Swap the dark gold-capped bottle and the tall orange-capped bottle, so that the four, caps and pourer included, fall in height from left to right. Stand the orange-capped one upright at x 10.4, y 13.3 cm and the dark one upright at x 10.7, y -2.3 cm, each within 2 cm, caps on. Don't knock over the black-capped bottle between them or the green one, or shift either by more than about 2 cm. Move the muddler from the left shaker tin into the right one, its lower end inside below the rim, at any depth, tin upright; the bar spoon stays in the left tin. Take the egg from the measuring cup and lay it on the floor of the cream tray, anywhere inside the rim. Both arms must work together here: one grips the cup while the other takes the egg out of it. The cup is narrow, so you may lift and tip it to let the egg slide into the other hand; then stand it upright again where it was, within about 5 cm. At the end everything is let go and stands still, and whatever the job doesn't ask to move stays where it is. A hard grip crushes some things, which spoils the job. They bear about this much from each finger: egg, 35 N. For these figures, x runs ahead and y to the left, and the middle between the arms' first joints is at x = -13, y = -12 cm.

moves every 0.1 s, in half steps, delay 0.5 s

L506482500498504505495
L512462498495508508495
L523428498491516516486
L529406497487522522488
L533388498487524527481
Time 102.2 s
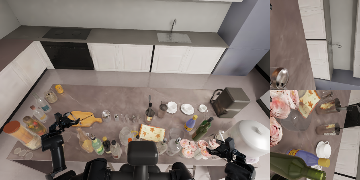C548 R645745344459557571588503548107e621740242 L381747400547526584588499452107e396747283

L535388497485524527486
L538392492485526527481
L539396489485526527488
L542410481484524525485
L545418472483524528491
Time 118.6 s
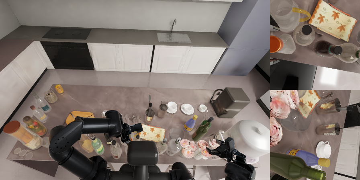C548 R645745344459557571588503548107e621740242 L497736341527596506520500402051e424638307

L497516499
L498516501
L498512501
L500506500500500500460
L500502500502500499460
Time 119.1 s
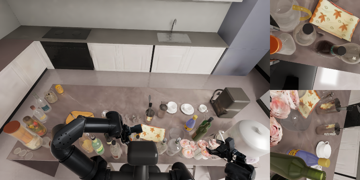C548 R645745344459557571588503548107e621740242 L497739341527596505520500402051e424639310

L500500500500500500461
L499500498500500500470
L497500499500500500470
L498500501500500500470
hold
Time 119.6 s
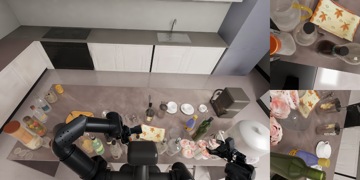C548 R645745344459557571588503548107e621740242 L497742341527596506520500402031e424639311

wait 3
L497486497
L493470492
L495434493
L499406496
L506386504507500495490
L509378507507500495490
L512374508507502497490
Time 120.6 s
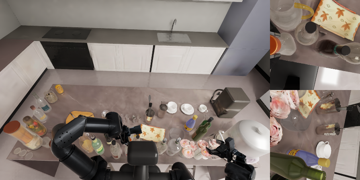C548 R645745344459557571588503548107e621740242 L495740340526597504520499402031e423639308

L512374508507502497490
L512376508505500496490
L511378506
L510378505506502498490
L510378503506502498490
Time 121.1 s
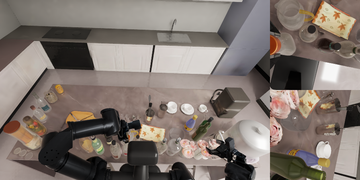C548 R645745344459557571588503548107e621740242 L493718338526597503520498402031e421636297

L493388520506500498490
L476400537505498496490e512494487
L463442549503496497490e502498489
L456474552502492499490
L452488553502492499490
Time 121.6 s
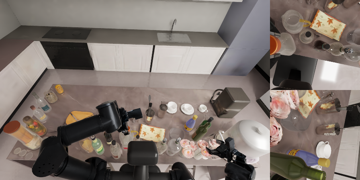C548 R645745344459557571588503548107e621740242 L493688339526597504521498402031e423633291

L472492532
L468494528501498497490
L452492532501496497490
L438494539501492497490e480510497
L464494523e492504495
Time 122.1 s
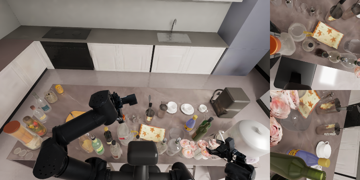C548 R645745344459557571588503548107e621740242 L483672351525596507525500403031e423633290

L461492498502496499490
L446492482502496499490
L434492479502494499490
L462494485
L470494473504498499490
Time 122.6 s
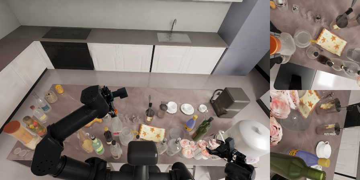C548 R645745344459557571588503548107e621740242 L473672358526596507529499404031e419636291

L461496455502498499490
L451494446504496499490
L470494467
L476512471504498499490e483516457
L469532465e476526454
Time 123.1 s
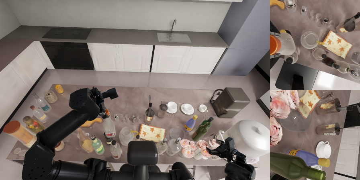C548 R645745344459557571588503548107e621740242 L461672354525596508533499406031e412639285

L470528467
L485540484502498499490
L496558495
L501546497
L501544497e487516494
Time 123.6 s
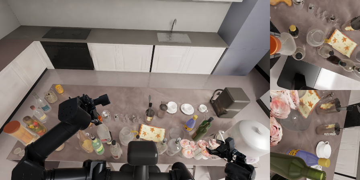C548 R645745344459557571588503548107e621740242 L452674344526596509536499407031e405645275

L502558499e485518495
L502544499
L502544499
L501556502
L502546499
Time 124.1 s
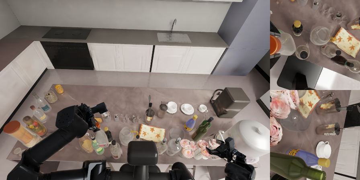C548 R645745344459557571588503548107e621740242 L448687341526596509537499407031e399652273

L504548499e490514497
L503560501e489518498
L500556500
L502556499
L503562501
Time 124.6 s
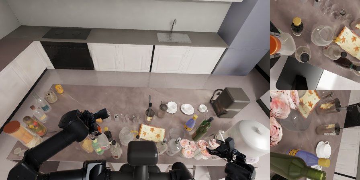C548 R645745344459557571588503548107e621740242 L448701341526596510537499407031e395657274

L504556499e489518504
L504558499e491518504
L503560501
L503556501
L506546500
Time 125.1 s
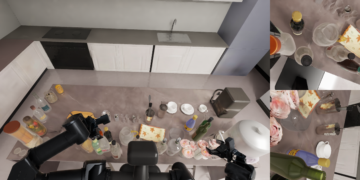C548 R645745344459557571588503548107e621740242 L448718341525596510537500407031e391663276

L504538500
L504532500
L503524503
L501518504e499500498
L503514503e500496496
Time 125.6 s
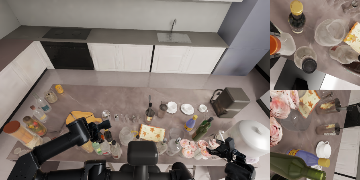C548 R645745344459557571588503548107e621740242 L448733341525596510537500407031e388668278

L501512502
L501508504
L504508505
L502508506
L503508503
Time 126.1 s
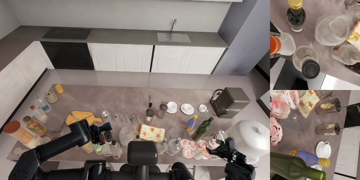C548 R645745344459557571588503548107e621740242 L448740340526596509537499407031e386672280

L503504503
hold
hold
hold
hold
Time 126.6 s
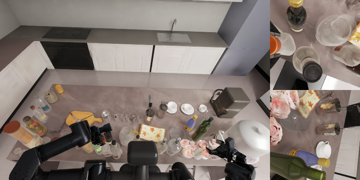C548 R645745344459557571588503548107e621740242 L448742341526596510537500407031e386672281

hold
hold
hold
L502502499500502500522
L502502499500502500522
L502502499500500500519
L502500499502500499505
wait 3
L500482500
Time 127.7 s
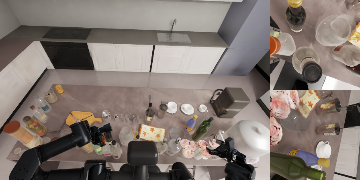C548 R645745344459557571588503548107e621740242 L449742341526596510537500407050e386673281

L500462500
L498428505
L498406507
L503398529503494503500
L509400544501488504500
